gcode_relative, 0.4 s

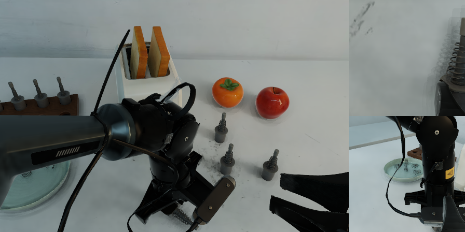R 195 -104 226, 54 83 -17, 84 -54 1, 29. L 294 20 34, 9 -4 -100, -75 65 -9, 24. Camera 19 29 507, 73 -2 -68, -1 -100 2

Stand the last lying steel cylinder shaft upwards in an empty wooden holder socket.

T1 G91 G1 X0.0 Y0.0 Z0.0 A0.0 B0.0 C0.0 S30.1
T2 G91 G1 X-12.0 Y40.5 Z1.3 A1.5 B3.2 C-7.1 S0.0
